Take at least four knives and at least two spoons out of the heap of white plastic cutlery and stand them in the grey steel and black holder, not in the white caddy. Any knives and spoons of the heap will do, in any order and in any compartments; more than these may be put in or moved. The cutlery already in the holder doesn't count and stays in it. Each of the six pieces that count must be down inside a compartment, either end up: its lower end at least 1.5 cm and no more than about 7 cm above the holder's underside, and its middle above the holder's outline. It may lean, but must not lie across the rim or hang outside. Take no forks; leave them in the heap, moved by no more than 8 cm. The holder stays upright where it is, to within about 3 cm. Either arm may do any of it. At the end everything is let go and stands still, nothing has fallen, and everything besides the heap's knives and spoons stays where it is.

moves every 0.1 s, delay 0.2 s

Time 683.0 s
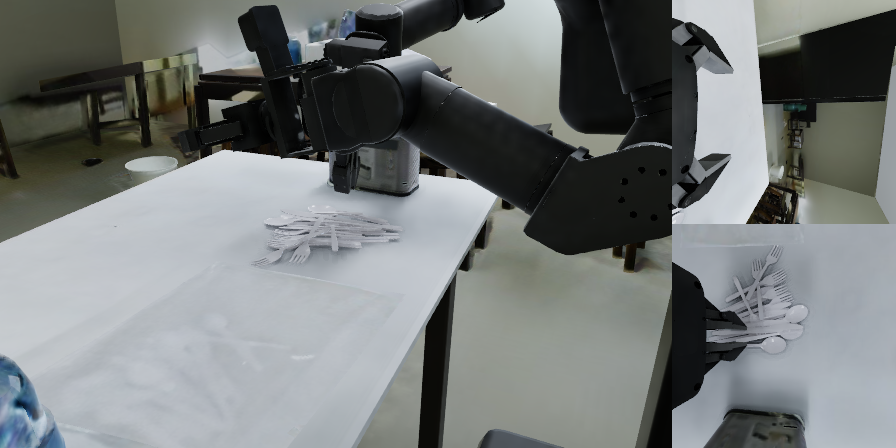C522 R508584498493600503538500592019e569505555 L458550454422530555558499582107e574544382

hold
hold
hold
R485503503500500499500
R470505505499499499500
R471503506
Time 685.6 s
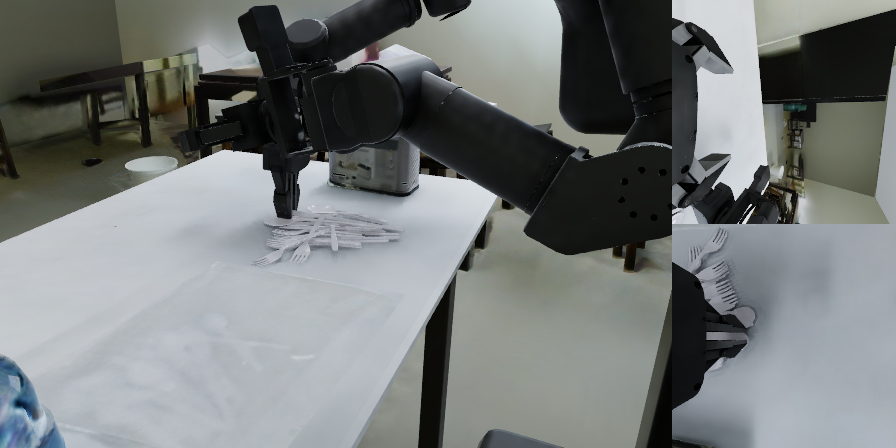C522 R482598503497600502534500594012e549503532 L458550454422530555558499582107e574544382

R500489500
R502478500
R505471498
R516471494
R525474490
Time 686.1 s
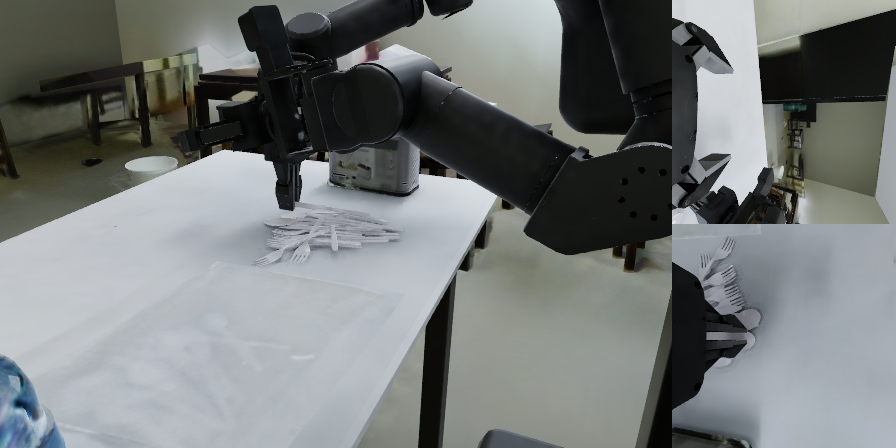C522 R484592503498600502535499594012e551502536 L458550454422530555558499582107e574544382

R518486492
R505495496
R498499501
R498499502
hold
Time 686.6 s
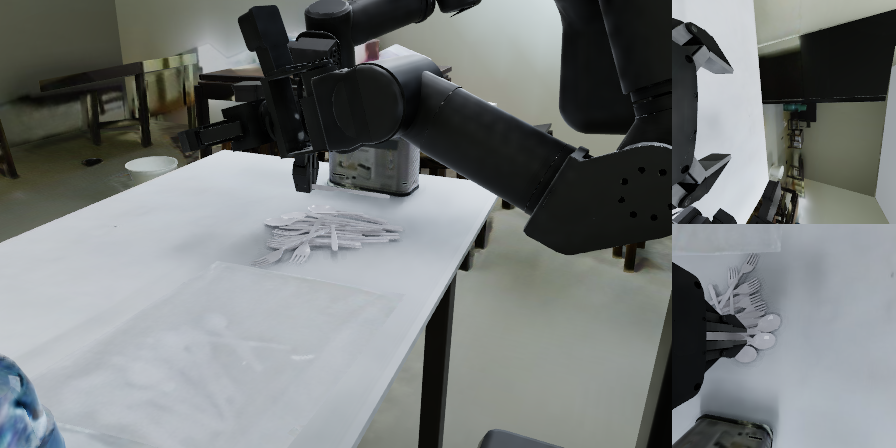C522 R491585500497600501535500594012e556502545 L458550454422530555558499582107e574544382

hold
hold
hold
R507483508502499508490
R514466516504499516490
R519457518504499519490
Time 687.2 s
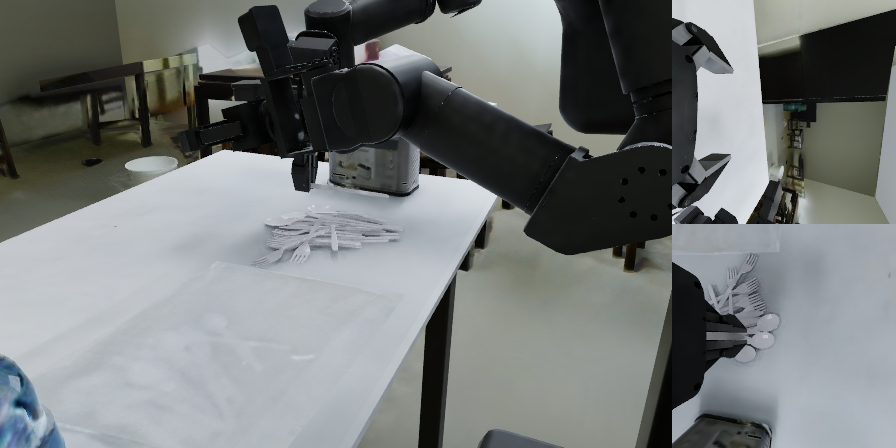C522 R491583501495600502535500594012e558501547 L458550454422530555558499582107e574544382

R520456515504498519490
R521456516505498519490
R521457516505499519490
R521457516504499519490
R521457516504498519490
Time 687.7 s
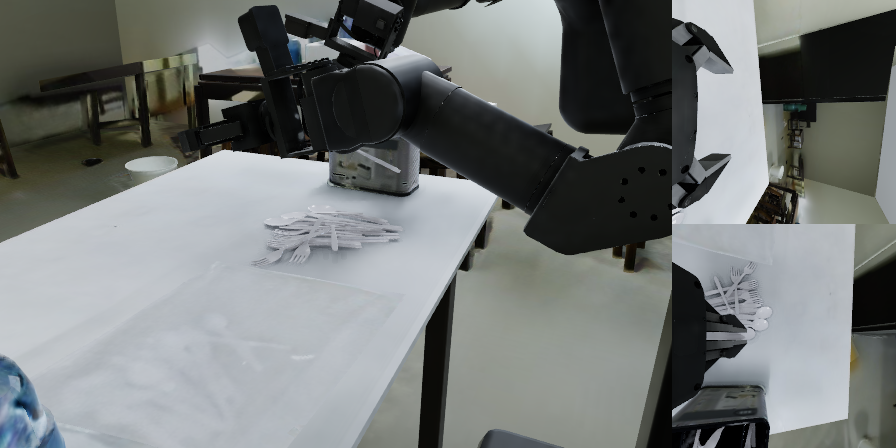C522 R499562512462592512533502594012e579497565 L458550454422530555558499582107e574544382

R520458517505499519490
R521460517505499519490
R522465517505498518490
R523468519505499518490
R525473520504499518490
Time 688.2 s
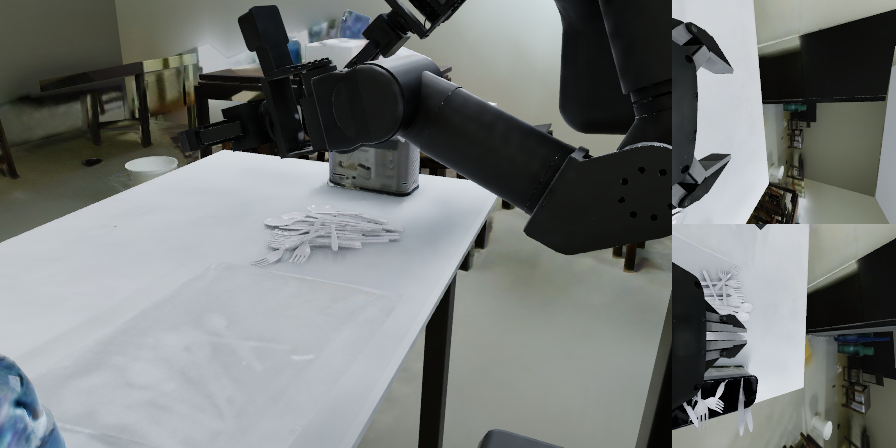C522 R508541522432571519530504595012e602491574 L458550454422530555558499582107e574544382

R527479520504499517490
R528485522505500516490
R528489522504499516490
R520498514502500509490
R520500515502500509490
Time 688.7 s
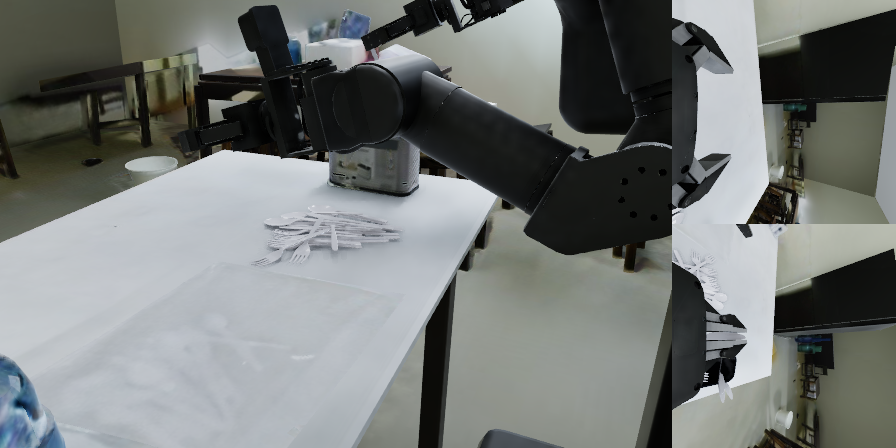C522 R519526533411540523527504596012e629482575 L458550454422530555558499582107e574544382

R521492519504499515490
R519501517503501508490
R516511512501501505490
R515510512502499509490
R513528509501500505490
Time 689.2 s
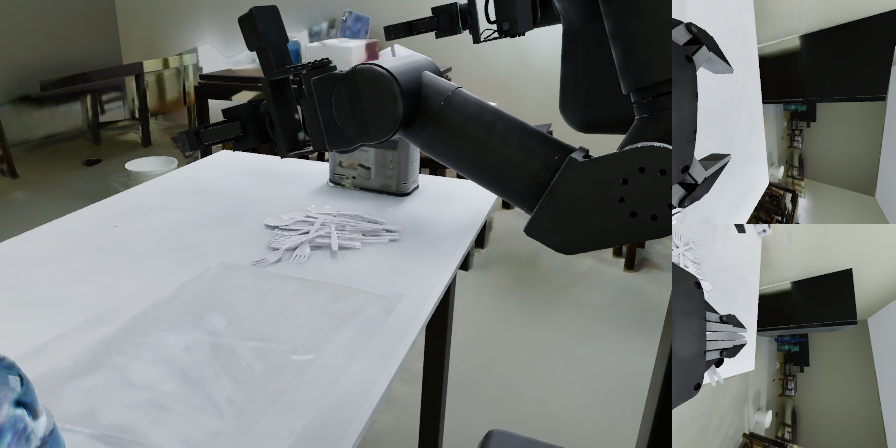C522 R528523541405520524526504597012e640476572 L458550454422530555558499582107e574544382

R508538502
R504531497
R503530498
R502530498
R502531497
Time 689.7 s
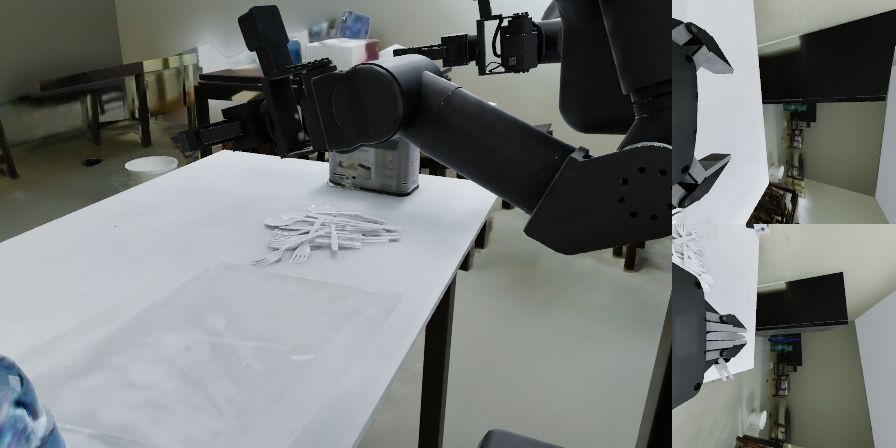C522 R532535544404513525525504597012e637482572 L458550454422530555558499582107e574544382

R502518498
R501514498
R501514498
R501516497e499513496
R501513498e501511496
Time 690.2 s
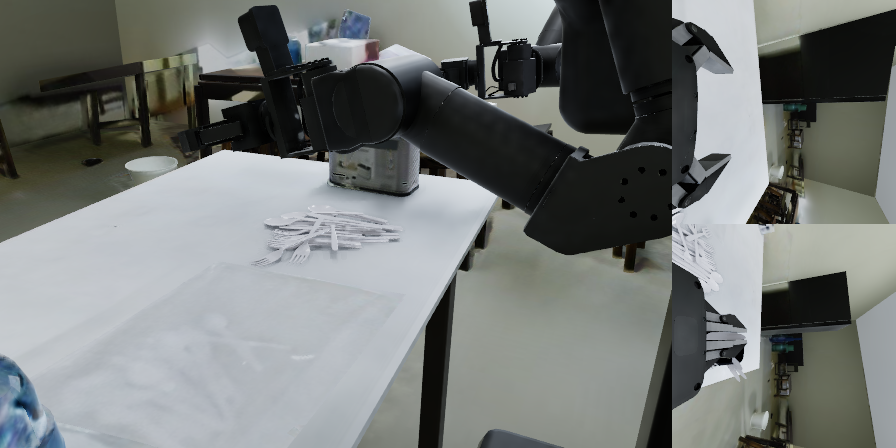C522 R533546543404513525525504597012e633490572 L458550454422530555558499582107e574544382

R502510499
R501508498
R500507498
R500508498
R500508499
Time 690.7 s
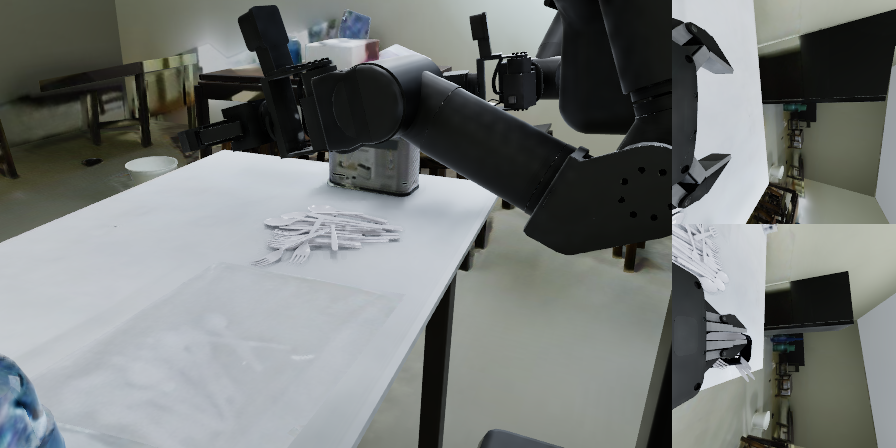C522 R533551543404514525525504597012e632494571 L458550454422530555558499582107e574544382

R500505498
R500502498500500500514
R500501498500500500512
R500501499500499500510
hold
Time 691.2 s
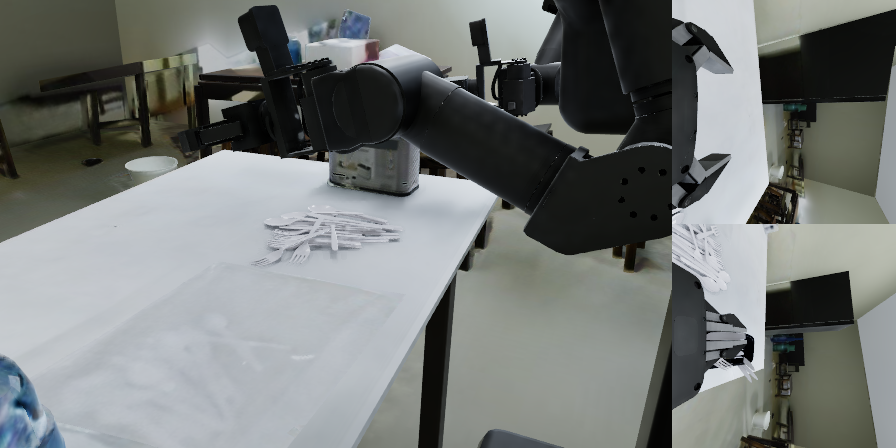C522 R533553543404513525526504597017e631496571 L458550454422530555558499582107e574544382

hold
hold
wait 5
R508491495498501494500
R516482490496501488500
R505486481495501486500
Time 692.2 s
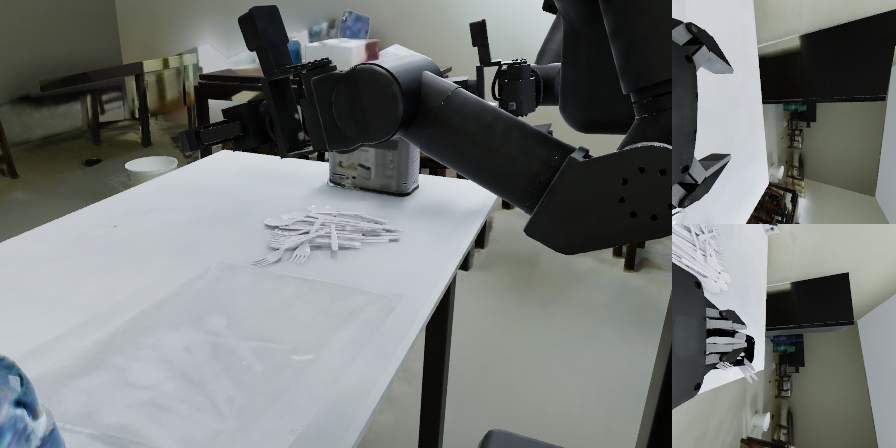C522 R534553543404515524525504597022e631495571 L458550454422530555558499582107e574544382

R492499478494501484500
R482504475494501484521
R479506475494501484521
R477507473494500484515
R476506474494500485500
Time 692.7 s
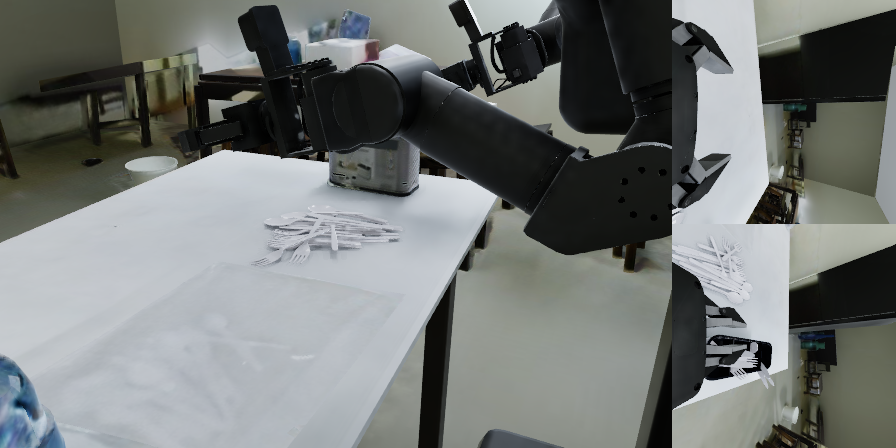C522 R534555534415546525530505595034e633488572 L458550454422530555558499582107e574544382

R475507475494500485500
R475508475495500485500
R475511476495501484500
R475513476495501484500e455525490
R475515477495501485500e457524487
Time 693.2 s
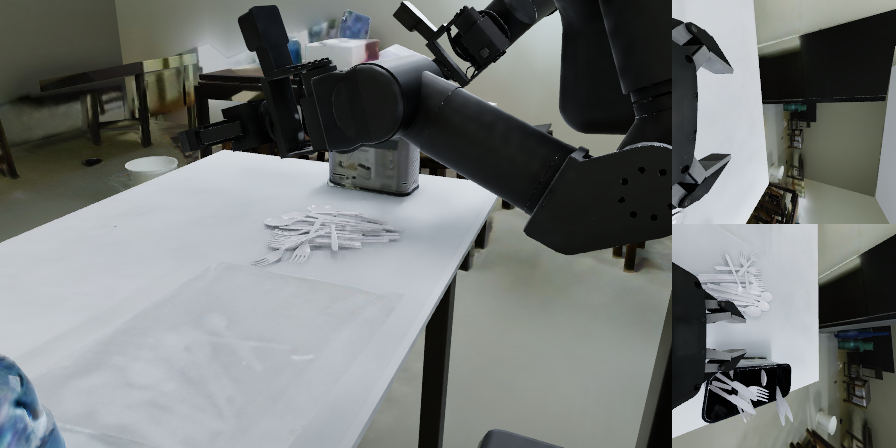C522 R525562522435574520534505594043e615498573 L458550454422530555558499582107e574544382

R477518477494501484500
R485511487497501490500
R483510488498501491500
R484518481496501486500
R485511486497500491500
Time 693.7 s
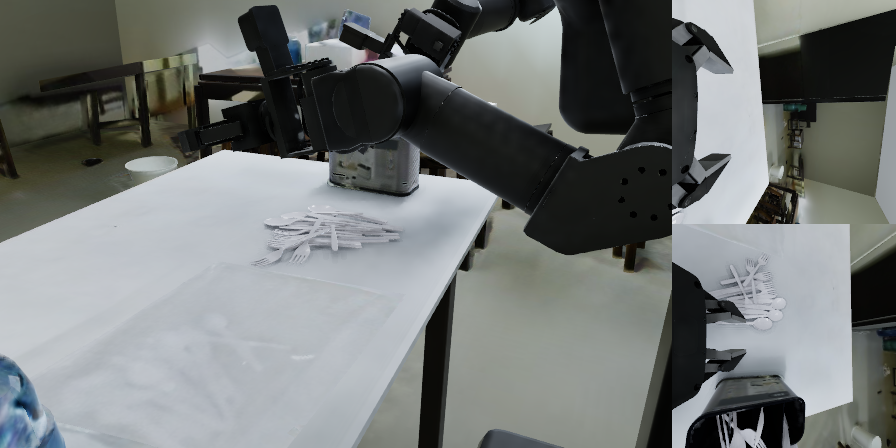C522 R516571512458590514537503593043e595507567 L458550454422530555558499582107e574544382

R486510489497501492500
R487514486496501489500
R485513485497501489500e467497485
R490506493499501494500e478492493
R492504495499500496500
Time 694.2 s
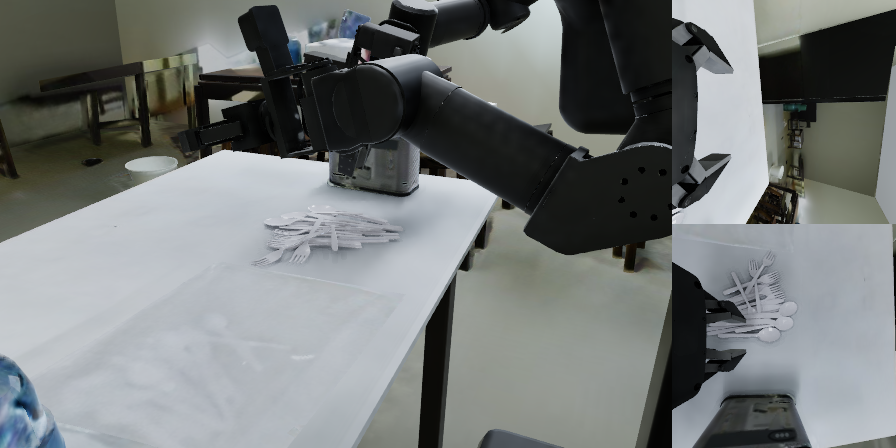C522 R510578504478597507539502592043e582510560 L458550454422530555558499582107e574544382

R494507493498500495500
R493507492499500495500
R494506493499500496500e484493493
R495504494499500496500e485490495
R495503497500500497500
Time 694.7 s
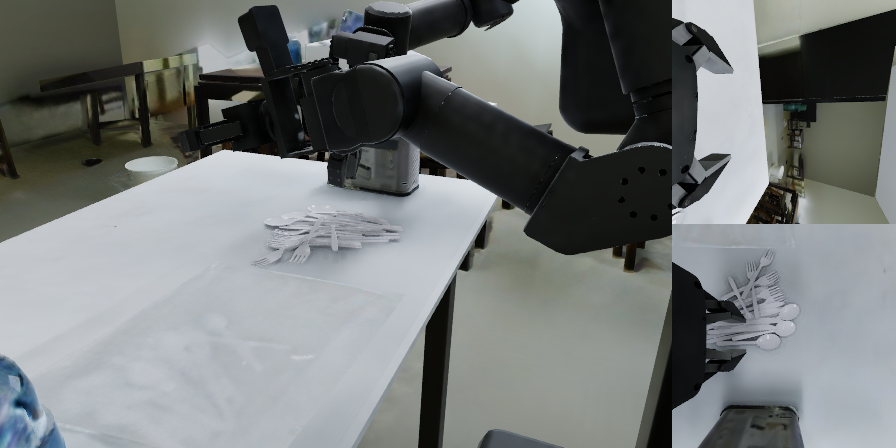C522 R506582500487599504540501592043e573508556 L458550454422530555558499582107e574544382

R495504495499499497500
R497505494499499496500
R497503496
R498501498e493492500
Re495492501
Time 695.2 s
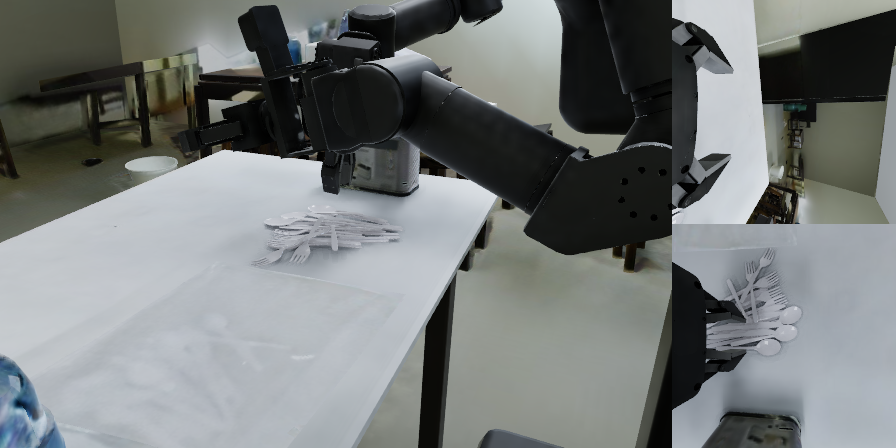C522 R505584498493600503540500592043e567506554 L458550454422530555558499582107e574544382

hold
hold
R501499498
hold
hold
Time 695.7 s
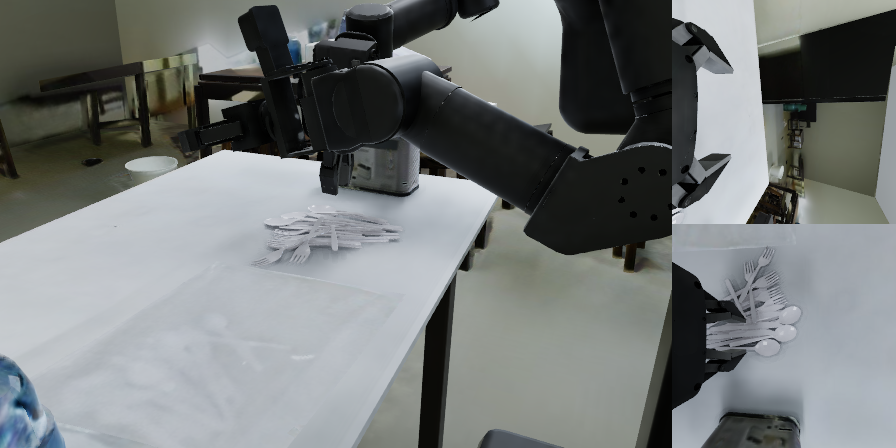C522 R504584498494600503540500592043e566504553 L458550454422530555558499582107e574544382

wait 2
R486504506499500499500
R473507512499499498500
R471506514
R472505514500500499500
R470507514499499498500
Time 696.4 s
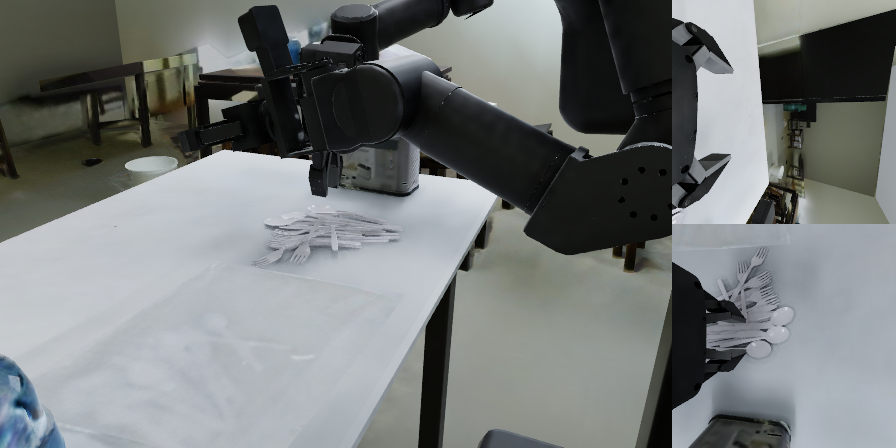C522 R498586500495600502539500592043e562503550 L458550454422530555558499582107e574544382

R472506514
R472507514500500498500
R470509514500499497500
R474506513
R485512509
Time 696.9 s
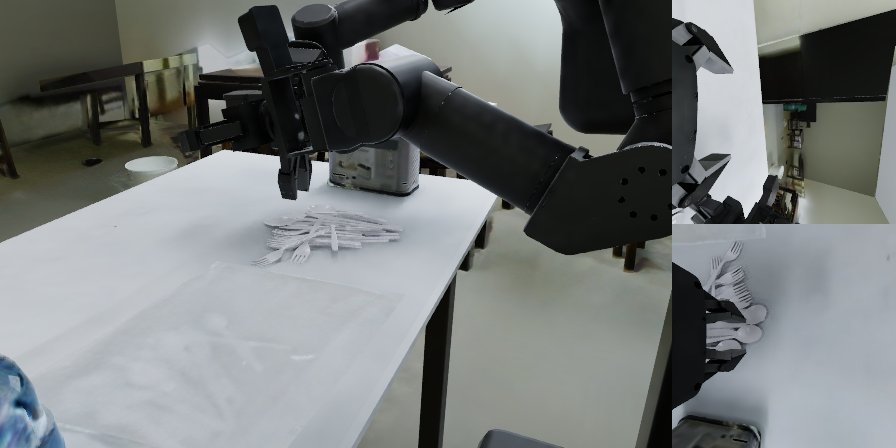C522 R485590506499600500536501593043e552500540 L458550454422530555558499582107e574544382

R492521506500500499500
R497521502
R500516502
R501512501
R500509499
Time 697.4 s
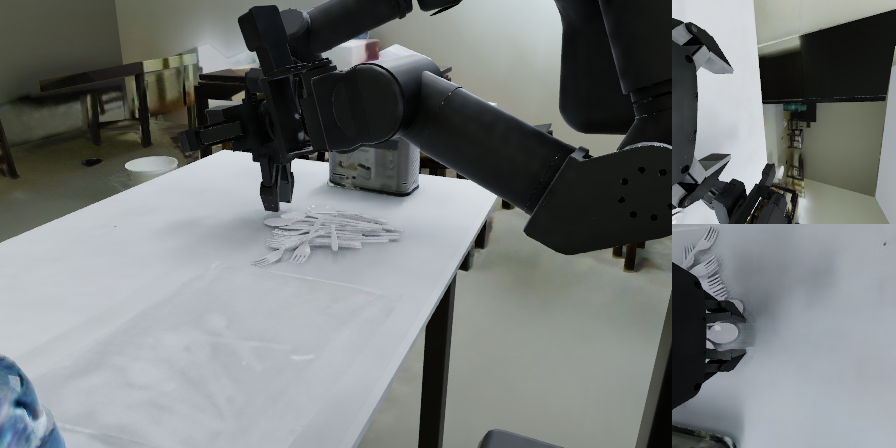C522 R478597509500600500536500593043e545500524 L458550454422530555558499582107e574544382

R499505498
R499504498
R501502502
R503502505
R504501508
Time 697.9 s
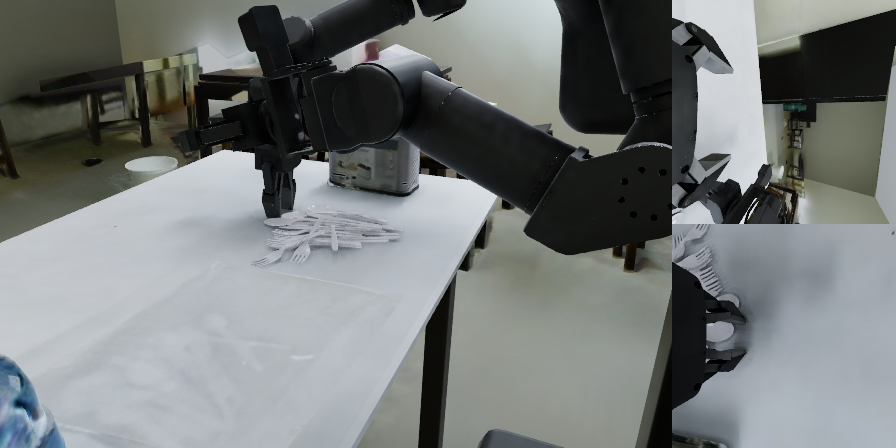C522 R479600510499600501536500593043e545502523 L458550454422530555558499582107e574544382

R504500509
R504500501
R505500493
R508501488
R510501492
